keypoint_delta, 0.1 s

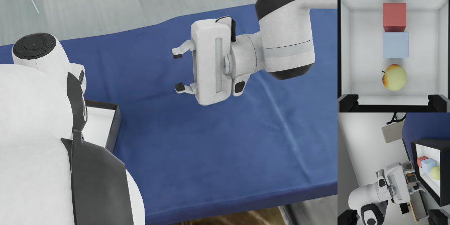R 22 714 542, -96 0 -30, 8 95 -29, 77. L -213 798 442, 0 100 0, 15 0 99, 78. Camera 939, 0 85 52, 100 0 0

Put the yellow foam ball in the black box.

R500500500500495502500504499 L500500502500500505499501496
